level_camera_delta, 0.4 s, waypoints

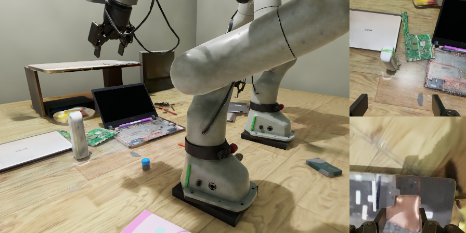R 403 353 1486, -1 100 -2, 98 0 -18, 49. L -217 44 758, -35 89 30, 62 -2 78, 88. Camera 437, 0 32 95, 100 0 0

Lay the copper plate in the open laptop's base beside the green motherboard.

R380483399501494499460
